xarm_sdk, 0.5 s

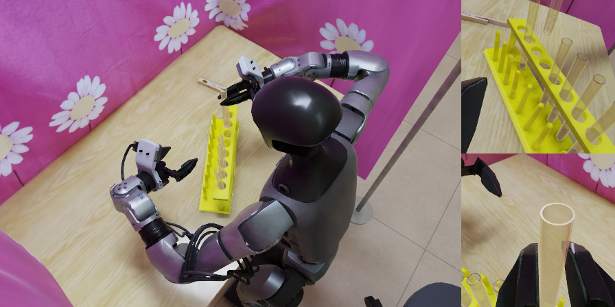R 279 -85 239, 56 76 -33, 79 -61 -6, 14. L 275 79 190, 0 -97 -26, -95 -8 29, 81. Camera -117 397 1027, 31 -41 -86, -78 -63 2
right.set_servo_cartesian([279.2, -85.1, 238.7, -170.0, -70.3, 43.2])
right.set_gripper_position(142)
left.set_servo_cartesian([275.0, 78.8, 190.3, 132.0, -67.0, -39.7])
left.set_gripper_position(839)

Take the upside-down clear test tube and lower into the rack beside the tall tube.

right.set_servo_cartesian([279.4, -89.4, 215.2, -174.8, -70.3, 47.7])
right.set_gripper_position(0)
left.set_servo_cartesian([277.6, 82.4, 193.8, 132.5, -67.9, -39.1])
left.set_gripper_position(850)
